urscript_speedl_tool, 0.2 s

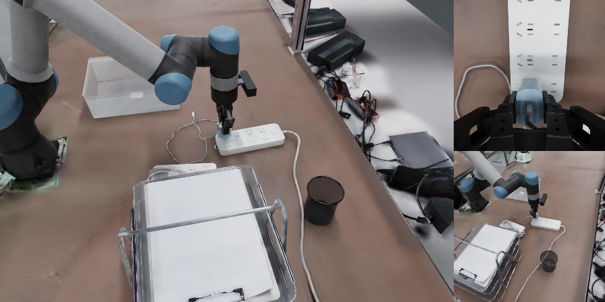R -6 696 777, 0 100 0, 27 0 -96, 26. Camera 776, 0 72 69, 100 0 0

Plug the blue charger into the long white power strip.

speedl(in_tool([-0.004, 0.005, 0.018, 0.00, 0.00, 0.00]), a=5)
rq_move(254)
